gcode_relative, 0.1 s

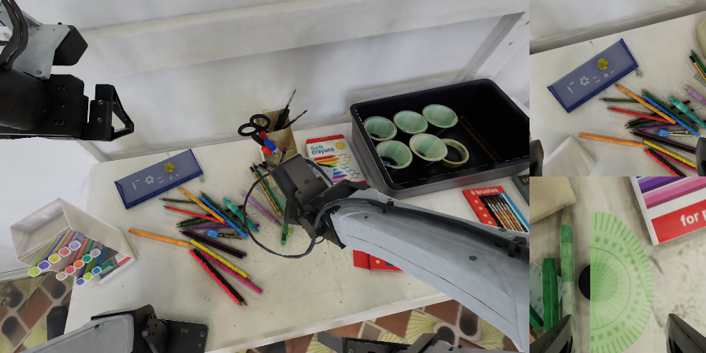R 287 -60 41, 44 -3 -90, -9 -100 -1, 59. L 271 280 321, 48 1 -88, 3 -100 0, 98. Camera 58 -1 567, 51 9 -86, 10 -99 -4

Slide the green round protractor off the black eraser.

T1 G91 G1 X-0.2 Y-0.1 Z-3.6 A-0.1 B0.1 C0.0 S59.3
